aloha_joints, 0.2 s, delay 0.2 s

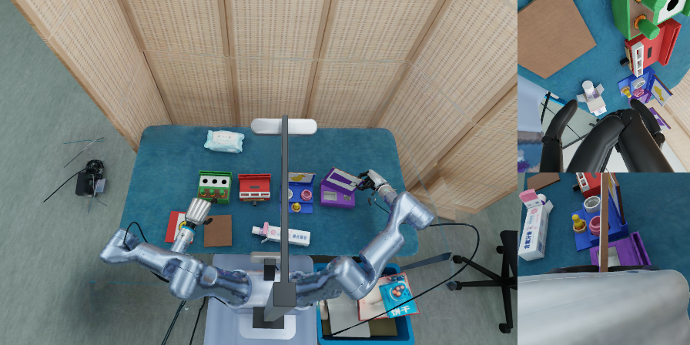R joints 54 -53 -21 -79 -73 38 72, 447 -383 173, 7 81 -58, 94 -24 -23, 6, tips -4 101 104, -23 107 135, -25 80 84, -39 82 69, -57 80 62. L joints -21 -72 12 -111 84 89 33, 308 234 170, 17 -67 -72, 87 -24 43, 63, tips 33 84 127, 56 135 144, 46 80 85, 53 84 62, 67 80 48. Camera -134 30 1366, 47 1 -88, 3 -100 0
[-0.373, -1.255, 0.208, -1.944, 1.467, 1.558, 0.574, 0.62, 0.033, 0.084, 0.127, 0.056, 0.135, 0.144, 0.046, 0.080, 0.085, 0.053, 0.084, 0.062, 0.067, 0.080, 0.048, 0.948, -0.927, -0.363, -1.382, -1.270, 0.658, 1.257, 0.06, -0.004, 0.101, 0.104, -0.023, 0.107, 0.135, -0.025, 0.080, 0.084, -0.039, 0.082, 0.069, -0.057, 0.080, 0.062]

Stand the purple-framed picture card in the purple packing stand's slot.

[-0.373, -1.255, 0.208, -1.944, 1.467, 1.558, 0.574, 0.66, 0.032, 0.084, 0.127, 0.057, 0.134, 0.144, 0.046, 0.080, 0.085, 0.053, 0.084, 0.062, 0.067, 0.080, 0.048, 0.936, -1.033, -0.347, -1.175, -1.289, 0.723, 1.160, 0.00, -0.004, 0.101, 0.105, -0.023, 0.107, 0.135, -0.025, 0.080, 0.084, -0.039, 0.082, 0.069, -0.057, 0.080, 0.062]
